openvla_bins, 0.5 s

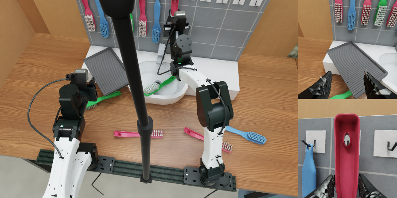R 104 -354 888, -6 -99 14, 100 -6 -1, 26. L -243 -76 857, 3 -70 71, 100 2 -2, 45. Camera 981, 0 -51 -86

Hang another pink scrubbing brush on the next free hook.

126 122 133 128 130 130 56 128 128 128 128 128 128 120
